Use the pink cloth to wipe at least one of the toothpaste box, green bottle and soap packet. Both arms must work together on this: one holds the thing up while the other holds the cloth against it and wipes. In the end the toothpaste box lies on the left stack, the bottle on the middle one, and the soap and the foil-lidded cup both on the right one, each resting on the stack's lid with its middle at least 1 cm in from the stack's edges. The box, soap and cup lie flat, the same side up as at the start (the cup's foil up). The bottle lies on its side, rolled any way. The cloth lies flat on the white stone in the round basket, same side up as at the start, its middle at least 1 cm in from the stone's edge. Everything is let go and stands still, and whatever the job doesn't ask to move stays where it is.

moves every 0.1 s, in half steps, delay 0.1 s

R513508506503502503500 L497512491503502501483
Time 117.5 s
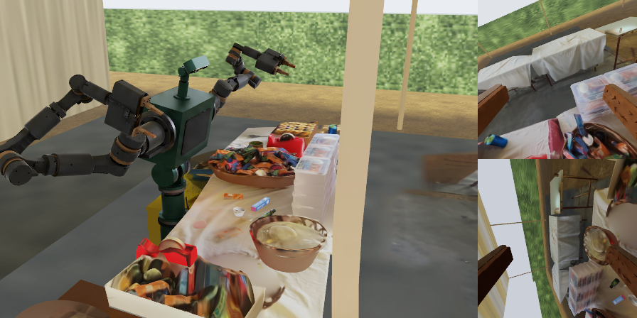C520 R441596586587538469465593514072e331619574 L562593806588534467456530415072e506611895

R524516508504504505500 L494524483505502502482
R547536519509506514500e504424518 L488550466512506509490
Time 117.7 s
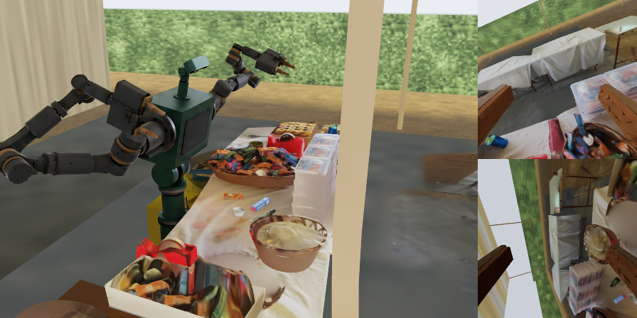C520 R443597587587539469464592515072e331616575 L562595805587535466455531416061e504609895

R568552529516510520500e509380537 L482570451517510513500
R578572540520512527500 L479590442524514515500
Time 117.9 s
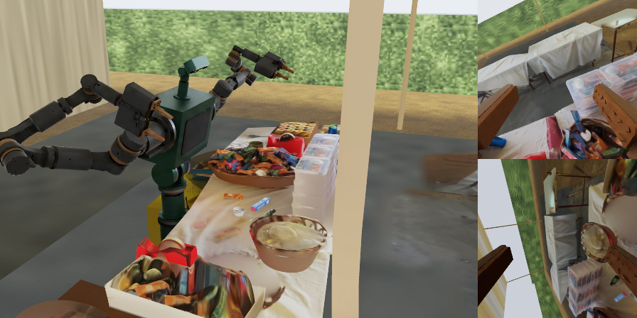C520 R451603591583547470459588523072e332602580 L560602799584541465450534421056e497602895

R580586545522516530500 L476602434528518518500e460408472
R570596553523520534500 L473608431531522521500e482402456
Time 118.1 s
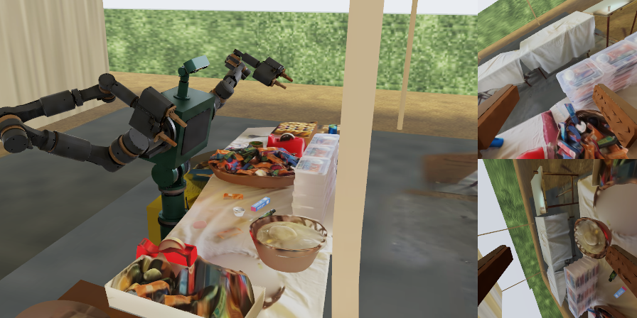C520 R458609595578555470453583530072e334589586 L558610793580547463444537426056e492594894

R555602559522522537500 L475610430532526523500
R540606562520524537500 L475610430530530523500
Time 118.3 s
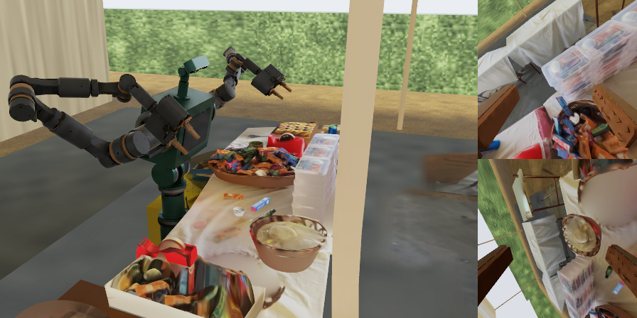C520 R465620602569567471446573542072e344569597 L555621785573557462435540436056e491584888

R530608566521524539500 L473608431530532523500
R519608570518526538500 L473608431528536524500e545414407
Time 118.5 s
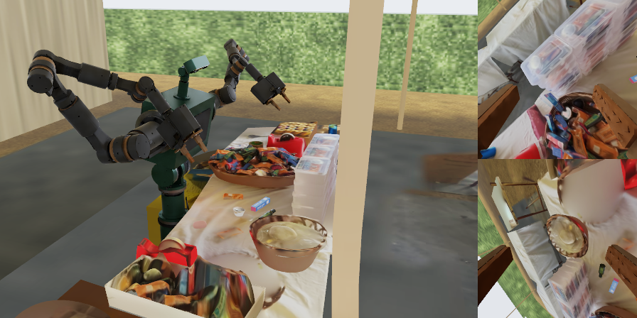C520 R469634611552581473440558556072e363550609 L551635775560570460421540453056e494572878

R513608572516526539500 L473608431527538522500
R505608573514526539500 L473608431523540523500
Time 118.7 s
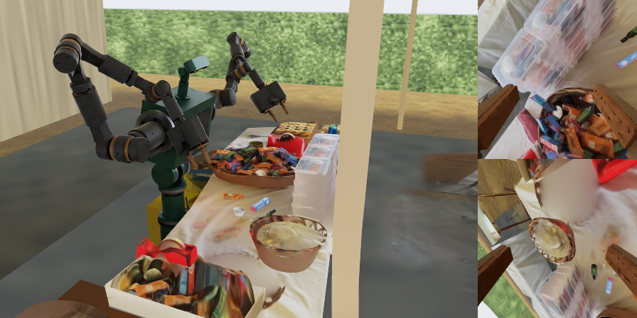C520 R470643618542587474439548563072e377543616 L549643769551576459415539465056e498565871

R500608577514528538500 L473610431521542524500
R496606576511528536500 L473610431515542524500e607496397
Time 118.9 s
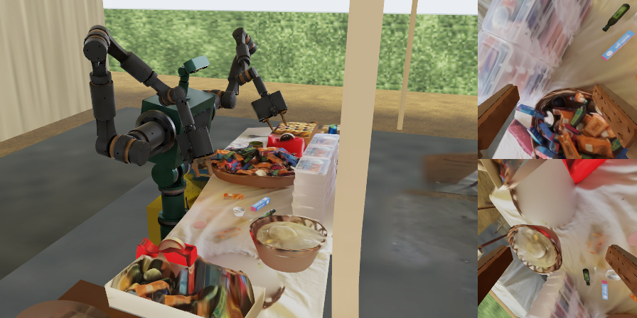C520 R471655626526594476440535572072e397538623 L546654761538583458407533483056e506560859

R492606577509526537500 L471610432513544523500e614520399
R488606579507524536500 L471610432510544522500
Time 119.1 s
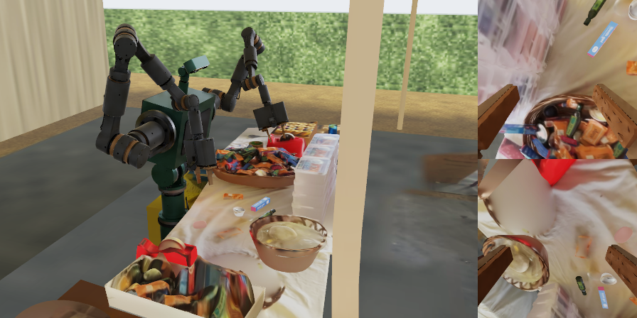C520 R470666635511597479445523580072e416538629 L543666754524588458403526500056e517560848

R486606578504524535500 L469610432508542523500
R483606576501524533500 L469610432504540522500
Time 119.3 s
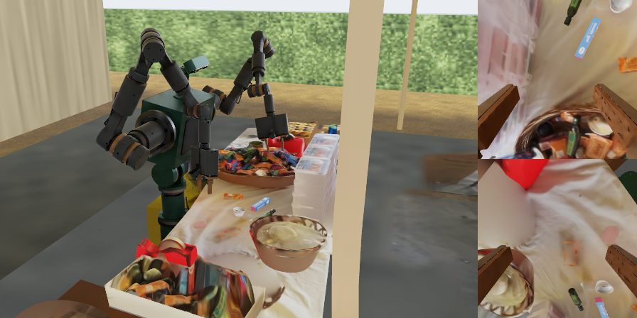C520 R468677644496598482450514586072e435543635 L541677746510590458403519517056e529564837

R481606577501522532500 L469610432499540522500
R479608578500520530500 L471612436497538520500
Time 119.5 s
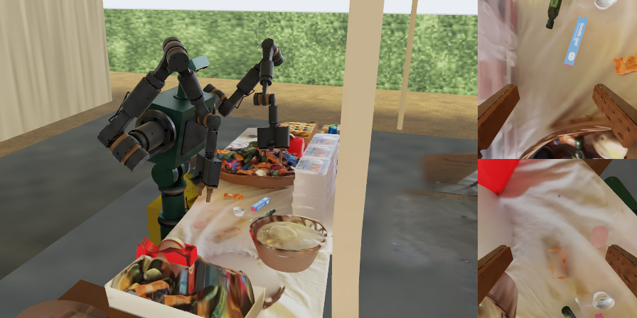C520 R466688652483597484457507590072e451551641 L538688739497591458406512533056e541574829

R479608576499518528500e625616529 L469612439497534520500
R480598563499514522500e606614517 L473604450498526518500
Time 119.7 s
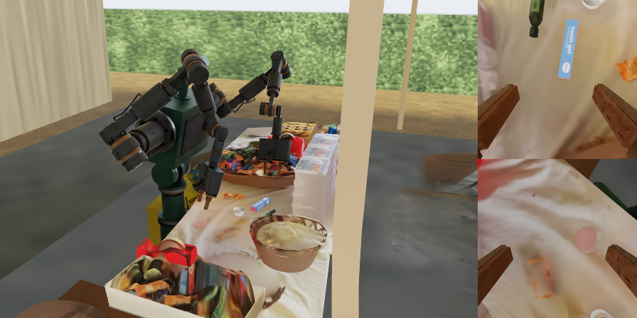C520 R464700661471595486464502593072e464562645 L535699732485589458411506546056e551588823

R481590554499510520500 L479594459495520515500
R489566529498506511500 L487566477496512508500
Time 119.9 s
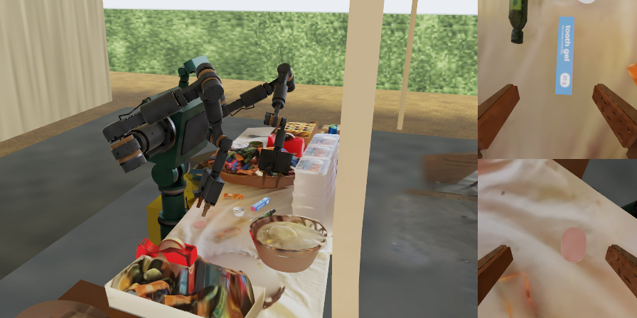C520 R462710668463592488469500595072e475574647 L533710726476588458416502554056e557601819

R494546513 L491544493499504504500
R500522500e516524496 L497520499
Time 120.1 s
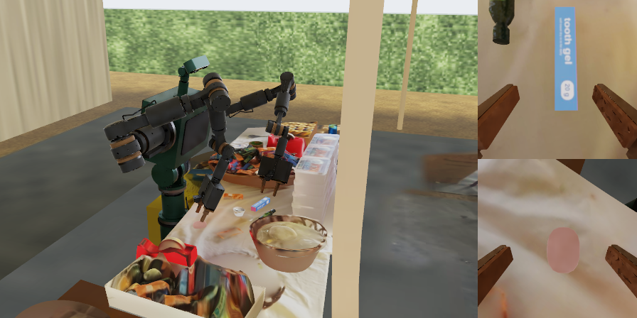C520 R460716671460591489470499596072e479581649 L532716725472587459418501557056e559609817

R503506497e510510488 L500504500
R503500497
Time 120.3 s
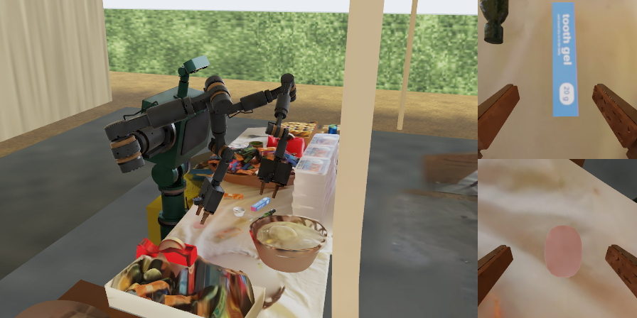C520 R461718671460591489471499596072e481583649 L531718724471586459418500557056e559611816

R505498496
R505498496
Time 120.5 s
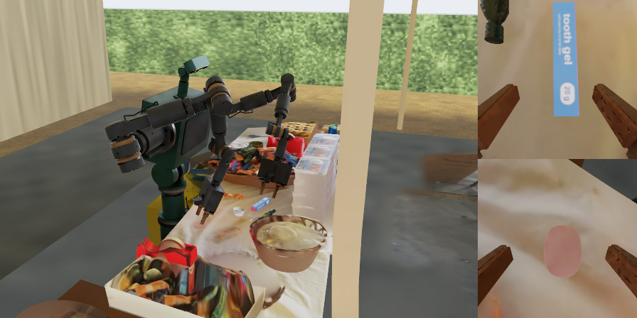C520 R460718671460591489471499596072e481583648 L531718724471586459418500557056e559611816

R505500496
R503500497
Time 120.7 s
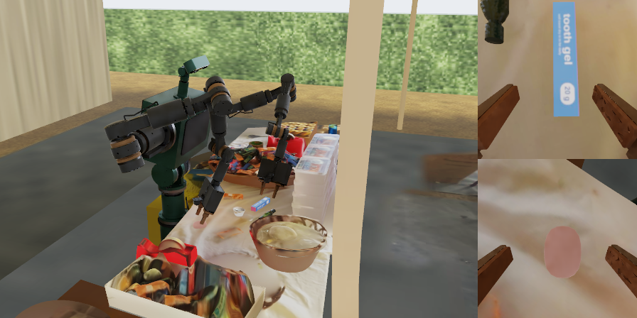C520 R460718671459591489471499596072e481583648 L531718724471586459418500557056e559611816

R499508503500502500488 L491500493
R494516506500504500488 L482502485
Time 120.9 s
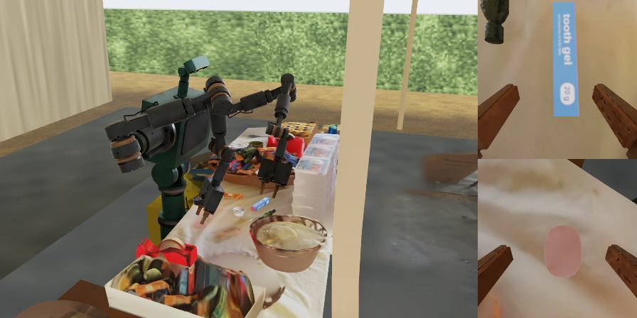C520 R460718671460591489471499596069e481584648 L531718724471586459418500557056e559610815

R493524505500504500494 L474506480
R497528503 L468510476500498500500
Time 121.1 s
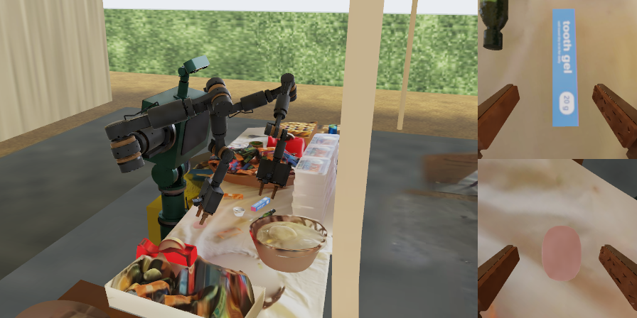C520 R460720671459591489472499596061e482585649 L529718722471586459418500557056e559609812

R498526501 L479522484
R500522500e514524497 L492530496
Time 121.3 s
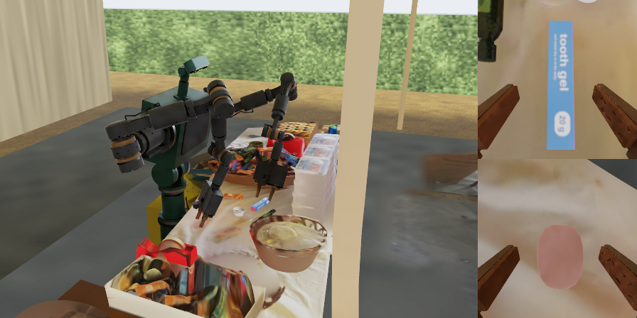C520 R460723672459591489473499596061e483587650 L526720720472586458417500556056e559608808

R500512500498500501460e511516494 L498530501
R498504501501500502460 L498526501
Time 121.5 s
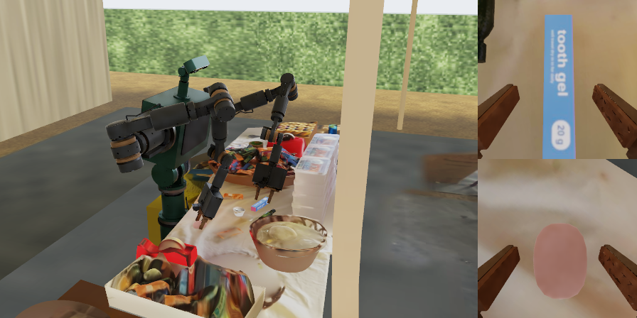C520 R460725672459591489473500596052e484590650 L526723719472586458418501557056e559609805

R500500500500500500466 L498516501503500501460
R500500500500500500477 L500506500502500499460
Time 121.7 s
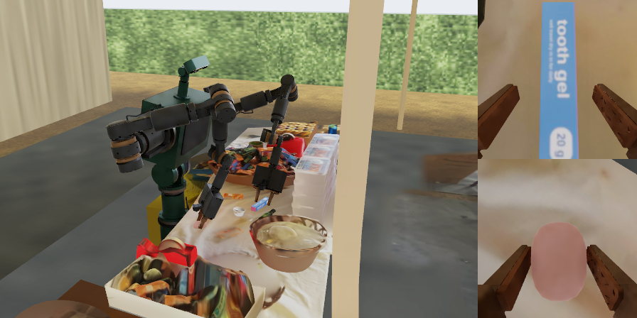C520 R460725672459591489473499596039e484590649 L526725719472587459417500556051e559609804

R500500500500498500481 L500500500500500500460
R500500500500500500481 L499502503500500500472e502506506
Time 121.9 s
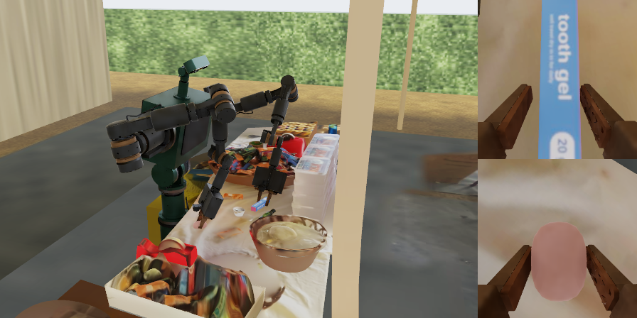C520 R460725672459591489473499596037e484590649 L525726719472587459417500556030e559610803

R502500499500500500481 L500500500498500501483
L500500500500500500490
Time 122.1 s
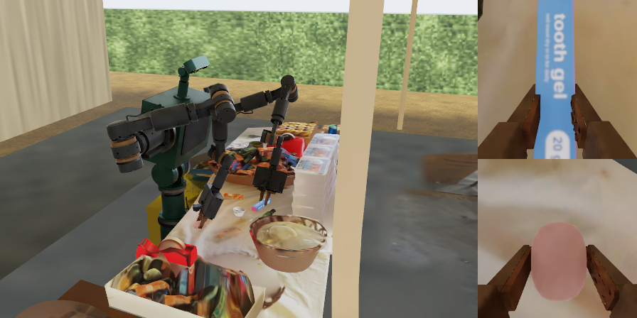C520 R460725672459591489473499596037e484590649 L526725719472587459418501557018e559610804

L500500500500500500490e499496496
L500500500500500500490
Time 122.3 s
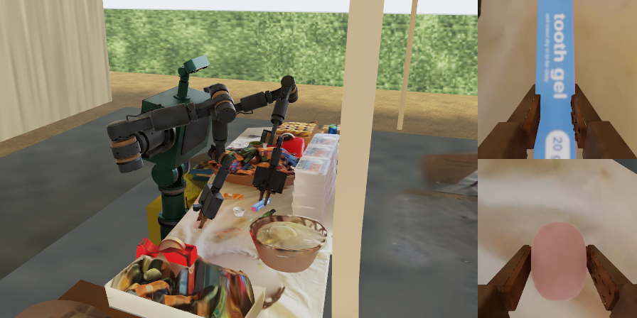C520 R460725672459591489473499596037e484590649 L526725719472587459418500557018e559610804

hold
hold
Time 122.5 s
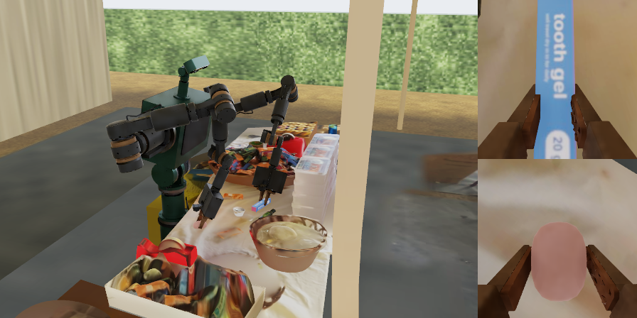C520 R460725672459591489473499596037e484590649 L526725719472587459417500556018e559610804

hold
hold
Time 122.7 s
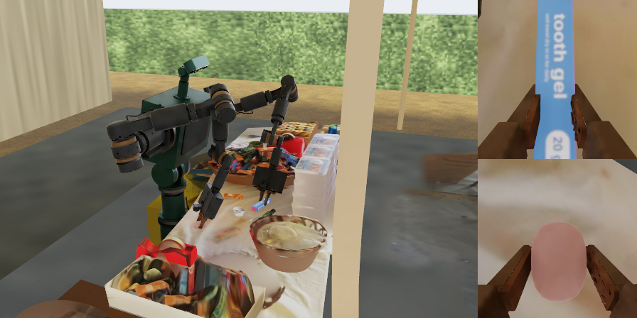C520 R460725672459591489473499596037e484590649 L526725719472587459417500556018e559610804

R502486499 L500484500
R506470498 L499468498
R522448486500482500490 L496442478500502500490
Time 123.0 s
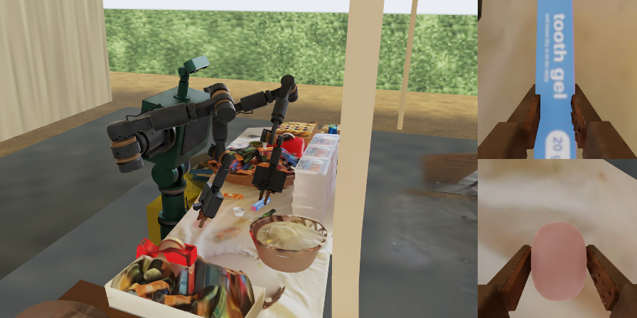C520 R460724672459591489473499596037e484588648 L525724719472587459417500556018e559609804

R538434476500464500490 L491422458500504500490
R552434473499446498490 L483420423497508499490
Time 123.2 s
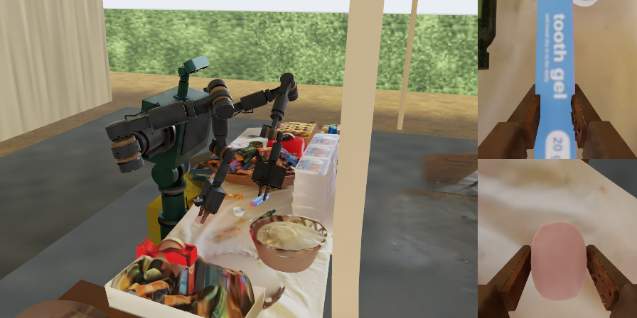C520 R462717669460590485463499593037e482585647 L524717717471587460418499557018e558607805

R559436470501432497490 L475428396497512499490
R556442473502428499490 L473442397498510501490
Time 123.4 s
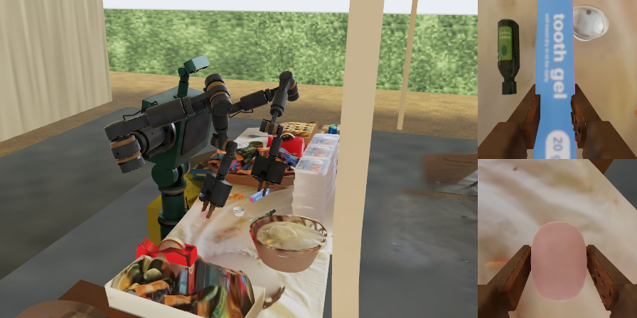C520 R468710666465590476443499582037e480580645 L523709708470587460420500560018e557606801

R553448476500428500490 L473456408500508500490
R552452479500426500490 L481470435500506500490
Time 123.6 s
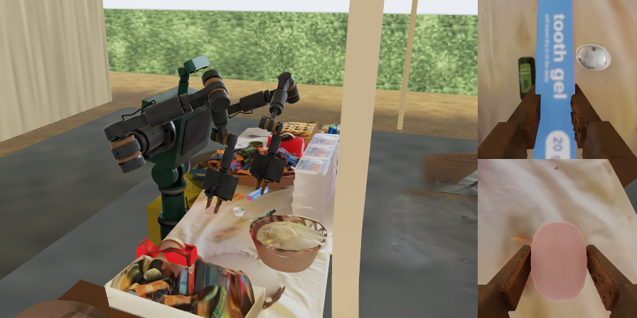C520 R474705663473591468422499563037e478577645 L521703697469587461422500562017e556606793

R550456480500426500490 L486480456
R547460483499428498490 L494492479
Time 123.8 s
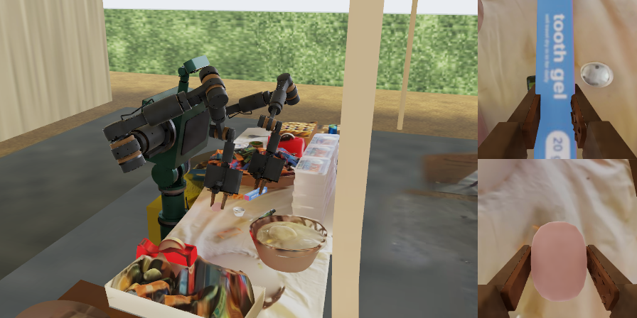C520 R480700661483591462408499538037e476574644 L519700691469587461423501564017e554606788

R546460486499428498490e468460494 L495498493
R544462486500426500490
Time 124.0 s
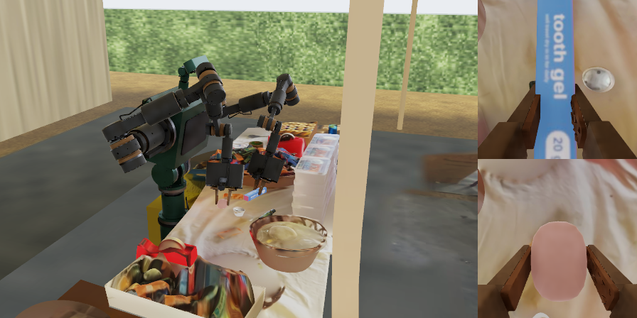C520 R485696659495591458401499511037e473570644 L518699690468587461423500564018e554606786

R545464488500426500490
R545464490500428500490
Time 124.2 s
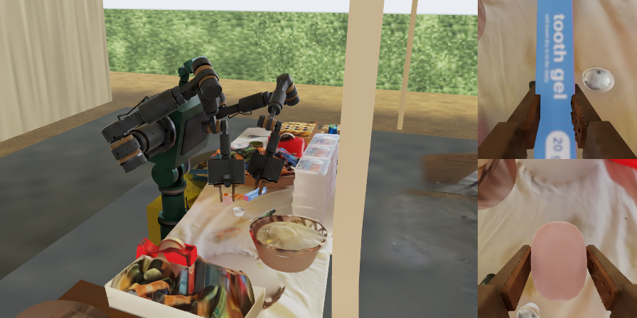C520 R491691657510591459403499475037e469565641 L518699690468587461423500564018e554606786

R545466494500428500490
R544468499500428500490
